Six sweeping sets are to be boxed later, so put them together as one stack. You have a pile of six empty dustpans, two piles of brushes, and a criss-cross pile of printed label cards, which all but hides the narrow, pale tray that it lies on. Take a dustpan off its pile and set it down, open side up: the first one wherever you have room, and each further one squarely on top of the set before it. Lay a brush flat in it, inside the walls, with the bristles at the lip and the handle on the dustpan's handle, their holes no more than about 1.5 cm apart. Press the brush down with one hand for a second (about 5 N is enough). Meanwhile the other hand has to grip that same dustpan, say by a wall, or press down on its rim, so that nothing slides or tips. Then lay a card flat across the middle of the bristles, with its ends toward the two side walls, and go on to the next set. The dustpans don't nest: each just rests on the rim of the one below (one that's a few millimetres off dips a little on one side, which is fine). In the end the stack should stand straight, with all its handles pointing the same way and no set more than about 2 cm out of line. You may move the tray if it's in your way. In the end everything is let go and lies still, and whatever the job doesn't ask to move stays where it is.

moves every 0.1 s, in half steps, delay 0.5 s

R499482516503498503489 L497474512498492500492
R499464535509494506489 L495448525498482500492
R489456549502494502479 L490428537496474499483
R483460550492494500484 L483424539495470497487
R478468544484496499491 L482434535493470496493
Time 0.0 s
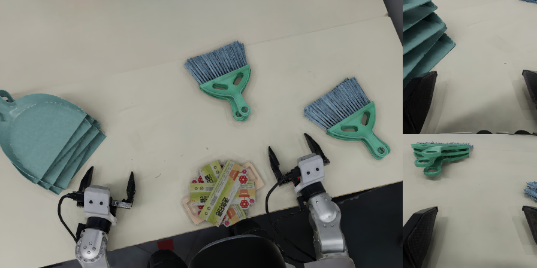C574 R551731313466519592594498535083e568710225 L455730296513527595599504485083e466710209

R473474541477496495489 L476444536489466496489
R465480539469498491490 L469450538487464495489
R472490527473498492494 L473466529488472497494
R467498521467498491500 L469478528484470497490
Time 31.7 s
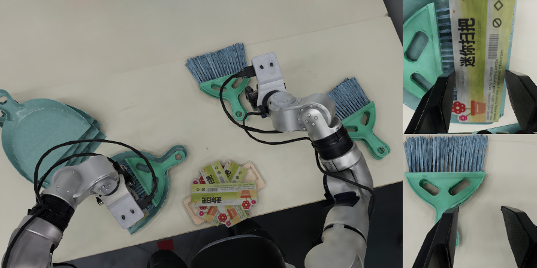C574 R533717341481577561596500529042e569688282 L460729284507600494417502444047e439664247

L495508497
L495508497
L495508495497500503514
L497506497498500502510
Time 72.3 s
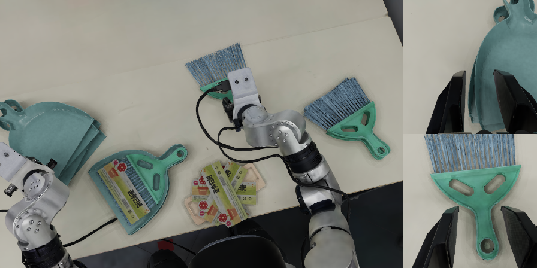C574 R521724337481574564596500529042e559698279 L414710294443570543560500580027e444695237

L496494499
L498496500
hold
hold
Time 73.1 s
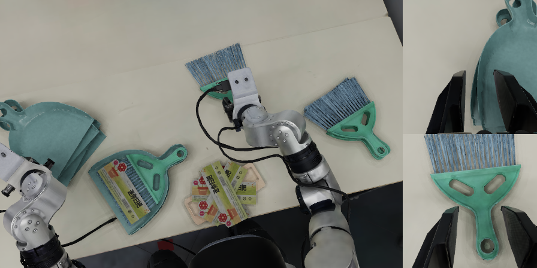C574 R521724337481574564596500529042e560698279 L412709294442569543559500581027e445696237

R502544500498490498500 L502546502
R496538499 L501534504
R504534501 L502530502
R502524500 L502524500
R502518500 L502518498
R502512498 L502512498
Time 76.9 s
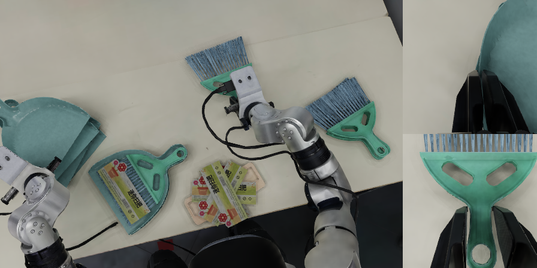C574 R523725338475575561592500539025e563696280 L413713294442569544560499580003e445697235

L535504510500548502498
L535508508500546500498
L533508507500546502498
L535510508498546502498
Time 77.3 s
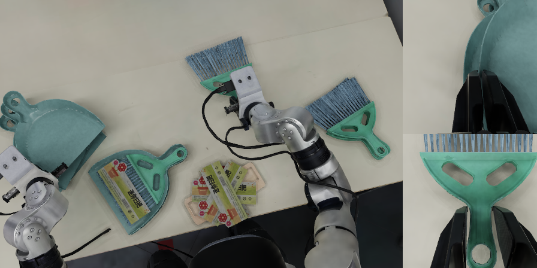C574 R523725338475575561592500539025e563696280 L418714295456570556578499563003e443695232

L535508508498546502498
L535508508500546500498e484464478
Re507492504 L533510507500546500498
Re507492504 L535508510500546500498
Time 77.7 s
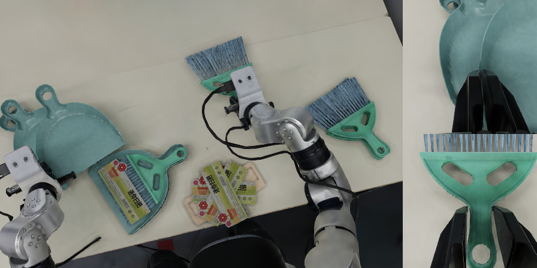C574 R523725338475575561592500539025e563696280 L424715297473569567592498538003e441692228

L535508510500546500498
L529510506500544500498
R504502501 L529508506500544500498
R504502501 L529508506500544500498
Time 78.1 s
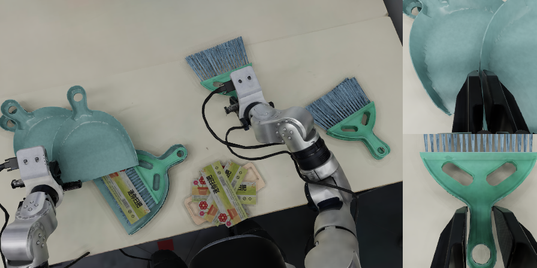C574 R523725338474575561592500538025e563696280 L429716297493570571599499512003e438687224

L527508506500544502498
L525510505500544502498
L525510505500544502498
L524512503500544502498
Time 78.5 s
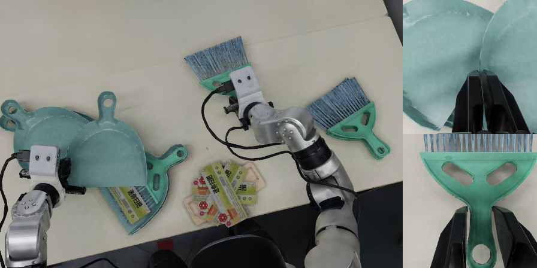C574 R523725338474575561592500539025e563695280 L436717299514569571599498483003e437682224

R495494493500488500490 L524512503500544502498
R487492485502476500490 L528514502498546502498
R479488475504464501490 L528512502498546502498
R472486469504458501490 L526514502498544502498
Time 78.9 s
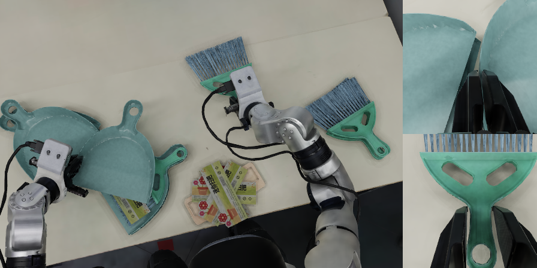C574 R523725338474575561592500539025e564695280 L441717301533569565590498456003e436680227

R474486468504456501490 L526514502498544502498
R473488465502454500490 L526514502498544502498
R472486467504456501490 L522512501498538502498
R472486467504456501490 L516512499498532502498
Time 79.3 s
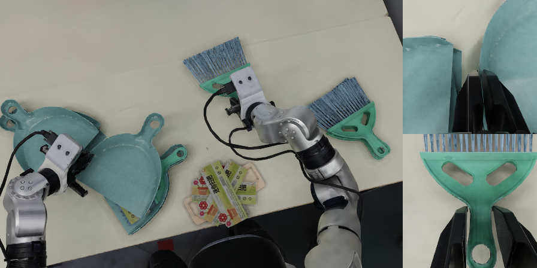C574 R521724336467574558587501549025e566693280 L447718302550569553574499433003e437681232

R472486469503456503490 L509522498500518500498
R474486470502456500490 L502534498500508500498
R474488470502456500490 L498532500
R474488468502456500490 L500526502
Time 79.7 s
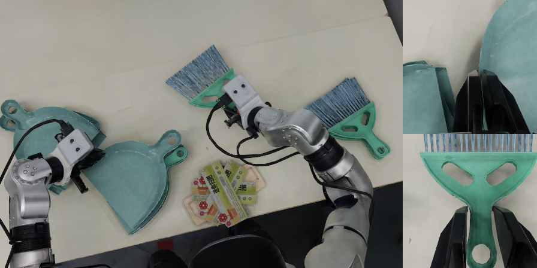C574 R517722330452574548572501570025e570689281 L452719303561569538553499415003e438682239

R476490470502456500490 L498516502
R476488470502456500490 L500512500
R476490470500458498490 L500508500
R479492473500460498490 L502504500
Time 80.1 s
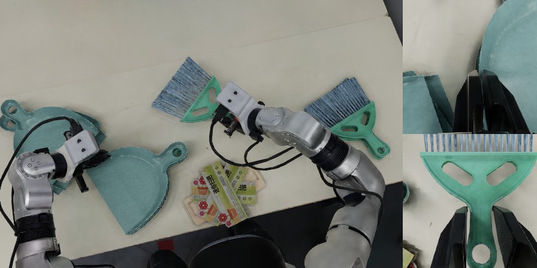C574 R512719324440573534550501586025e573685282 L453723303564570532546499411003e440684242

R479492473500458498490
R479492473502458498490
R477492473503458497490 Le498490502
R478494471501458496490 Le498490502
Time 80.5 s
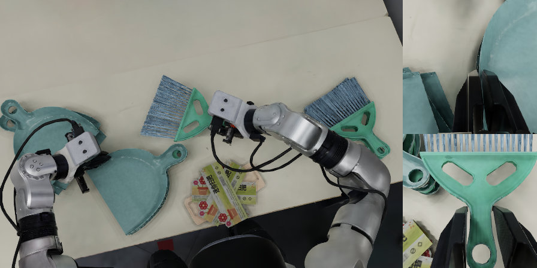C574 R507717318433572516525502597025e573680284 L453725303564570532546499411003e441685243

R478494471501458496490
R479496473503458497490
R477496473503458497490
R477498473503458495490
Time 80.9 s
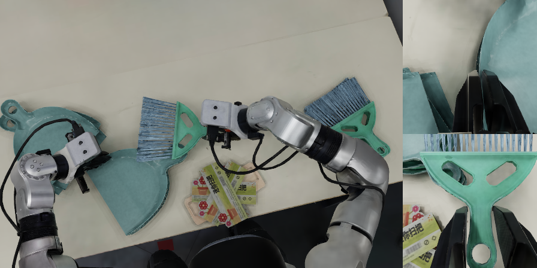C574 R503715312432573498499502600025e570677286 L453725303564570532546500411003e440685243

R476498470503460495490
R476500470505460495490
R481500475505466495490
R483502482505470495490
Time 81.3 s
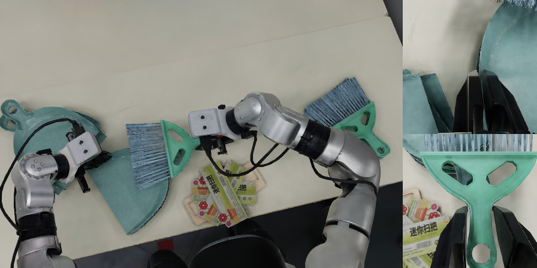C574 R498714306436574480473502596025e566675288 L453725303564569533546500411003e440684243

R480504488503484497490
R475506493502494498490
R476506497
R478506499
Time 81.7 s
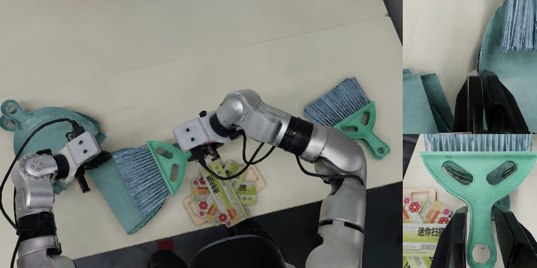C574 R494714300445576466449501586025e560674290 L453725303564569533546499411003e440684243

R482504500
R484504501
R483502502 Le498488502
R483502502 Le497488503
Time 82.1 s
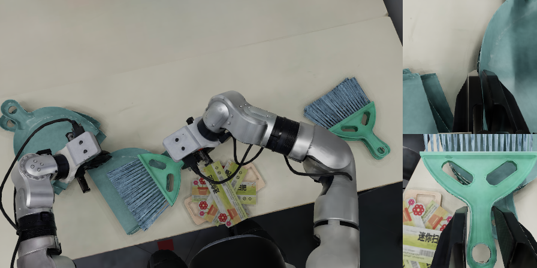C574 R490715297449578462442502582025e555674291 L453725303564569533546499411003e440684243

R485502503
R491500504
R494498507
R496498507
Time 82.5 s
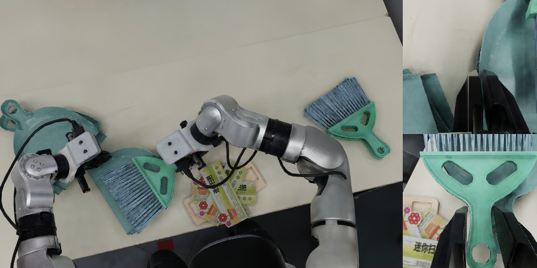C574 R487716295449578463442502582025e553675291 L453725303564569533546499411003e440684243

R496498507
R497496505
R497496505
R497496503
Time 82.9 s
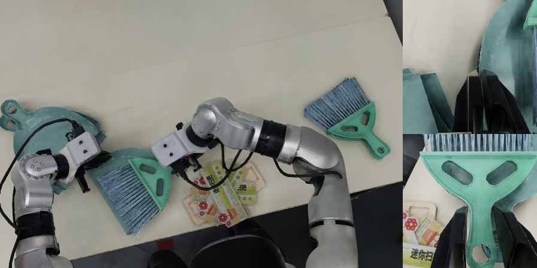C574 R486717295449578463443502582025e551675291 L453725303564569533546499411003e440682243

R499496504
hold
hold
hold
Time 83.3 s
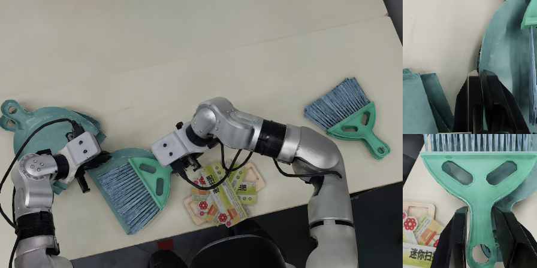C574 R486717295449578463443502582025e551675291 L453725303564569533546499411003e440682243

hold
R488510508 L500498500
R475522513498498500490 L500496500
R474526517
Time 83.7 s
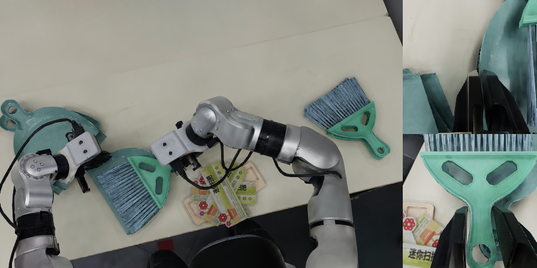C574 R485716296449578464443501582025e550676291 L453725303564569533546499411003e440682243

R484528519498500500490
R492524517
R495522513
R501516506
R503512503
R504508499500500500514
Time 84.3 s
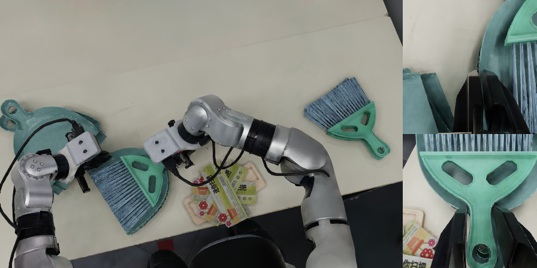C574 R481719298448577463443501582025e546677290 L453725303564569533546499411003e440682243

R502508498500500500508
R503508497498500498505
R501508496
R503506497
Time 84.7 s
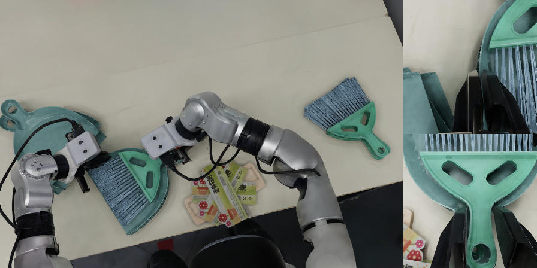C574 R480721300448577463443501582025e543678290 L453725303564570533546499411003e440682243

R502504498
hold
R498488498
R497472495
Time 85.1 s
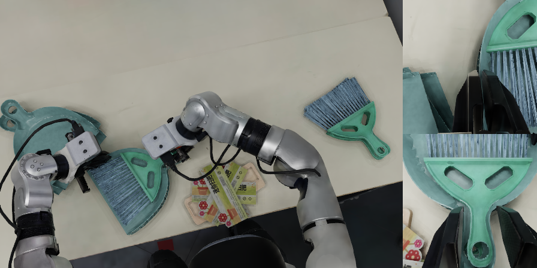C574 R480721300448577463443501582032e543678290 L453725303564570533546499411003e440682243

R485480486
R472490478501502504500
R468502477
R474502480
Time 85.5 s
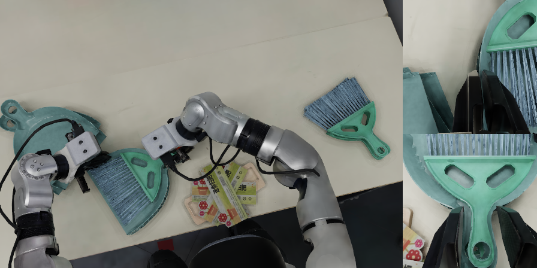C574 R480722300449577463443502582032e543678290 L453725303564570532546499411003e440682243

R485508486
R493512494
R497510497
R496512499500502500476
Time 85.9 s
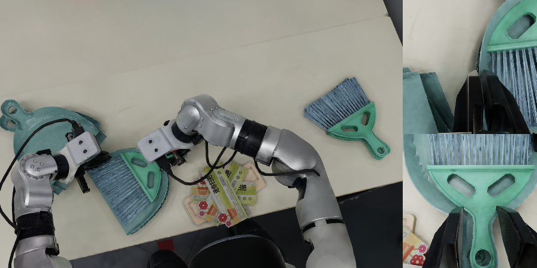C574 R478720297449578464443500582032e542677290 L453725303564570532546499411003e440682243

R498514500500502500476
R498514500500500500487
R500512502
R503514503
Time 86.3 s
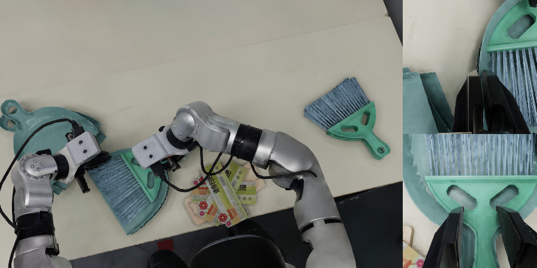C574 R476722295448577464444501583032e541678289 L453725303564570532546499411003e440682243

R505514503
R505512503
R505512503
R506512501
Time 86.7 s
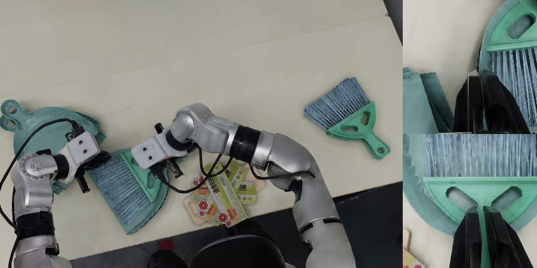C574 R475723295447577463443500582007e541679289 L453725303564570532546499411003e440682243

R506512501
R506510501
R505510503
R506510501
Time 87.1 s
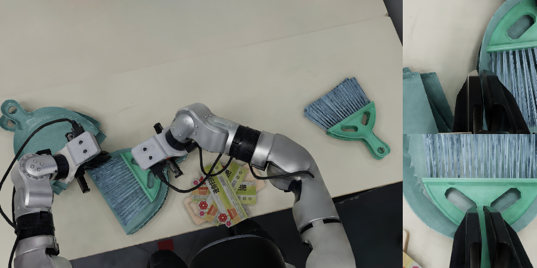C574 R475723295447576463443499582007e541679289 L453725303564570533546499411003e440682243

R506512501
R506510501
R505510503
R506510501
R505510503
R506510501
R505510503
R506510501
R505512503
R506510501
R506510501
R506510501
R504494501
R500476500
R509456498498506498500
R515438497499508504500
R534444493501520506500 L498502500500500500514
R552460489502532502500 L498502500500500500512
R566472488500540500507 L498500500500500500508
R569476484498540500507 L498498500
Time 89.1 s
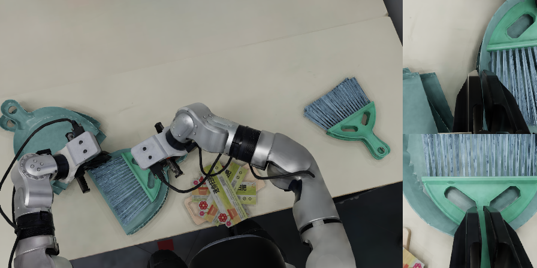C574 R476722296449578465445501583007e543678289 L453725303564570532546499411003e440682243

R572476491500540502509 L503472497498502502500
R573478493502540502505 L509446496497506503500
R544480495502526502500 L509454496
R546480498502524502500 L531478488497518503508
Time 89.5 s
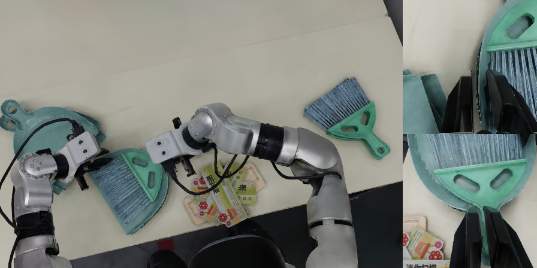C574 R486716297443579476461500592009e554676290 L453725303564569532546499411014e439681243

R556482504502530502500 L547496480494528507508
R553486503500526500500e540514476 L541498482496526509505
R551484503502526502508e538512475 L539504480495528513507
R559486509502530502508 L542506478495532513506
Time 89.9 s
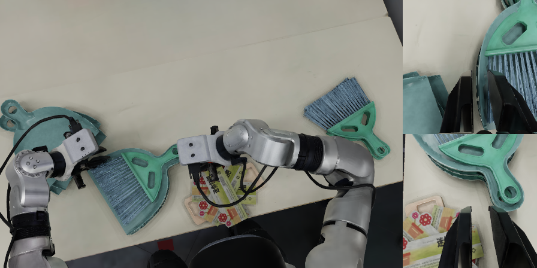C574 R499714296440580490484500599018e567678287 L453718303564571531544500410014e439679242

R558488508502528500505 L539506480496528511500
R554486507502526502506 L541508480496530511507e503484513
R563488512502528502505 L543506479497532514507e503482515
R565492512502528500500e557468453 L542506478496530511500
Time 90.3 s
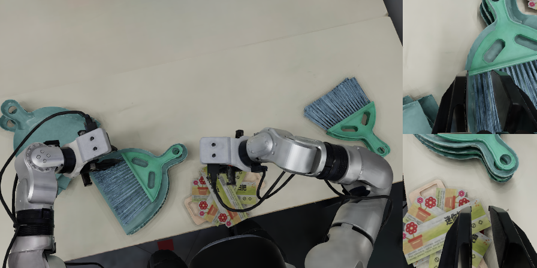C574 R508713296440580499500501600021e575679283 L460716301565573521531500405024e439677243

R560486515503526503506e554458450 L540512478496528509507
R561488513501526504505 L541510480497530512507
R559494511499526506500 L539508482499530512500
R559488519503526505506 L538508484499530512507
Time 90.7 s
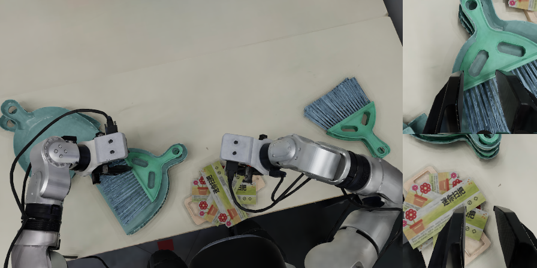C574 R520713298442581510519501598030e583679276 L467715298562578508512501401034e439676245

R565486522505526505506 L536508483499528512506
R570486527507528506500 L538508484499530512500e511486523
R572484534509528506500 L536508483501530513507e511482523
R573480542513528505500 L539510482500530510507
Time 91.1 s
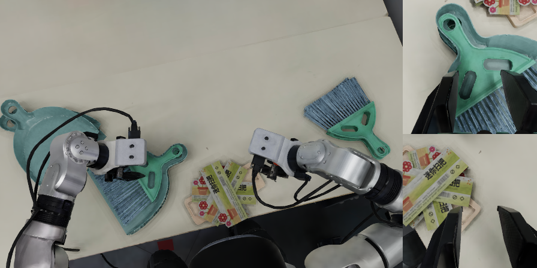C574 R534714300446582520536501593034e592673266 L475716295559581497495500400040e440674248

R579480544512528501500 L541512480500530508500
R556484533510518500500 L527508487501520506500
R561490530509518498500 L523508489502520509506
R570498525504520499500 L527508489502524511506
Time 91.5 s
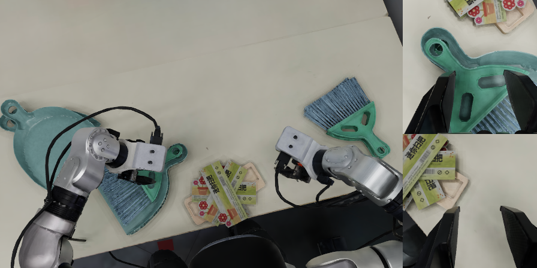C574 R546715300449582525551505586040e597670256 L481716294551585489478501402049e442673252

R586500529504526499500 L535508487504528511500e521484527
R562496524504518499500 L523508491502520509500e514480519
R562498524504518499500 L523510489503520507500
R571502521504518499500 L530512486501524506500
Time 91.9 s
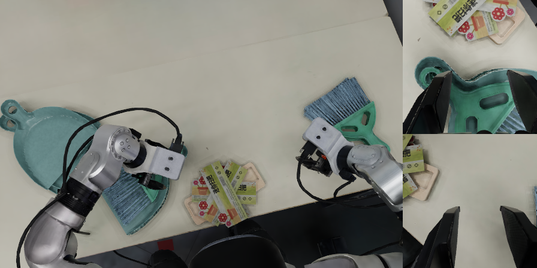C574 R556714304452581535561502579040e599671250 L486717291547587483465500406055e444672256

R589506525502522498500 L538510486504530509500
R566502518502516498500 L523508491505520507500
R564502518502516498500 L523508491505520507505
R570506515502516498500 L526510493505522507505e524486522
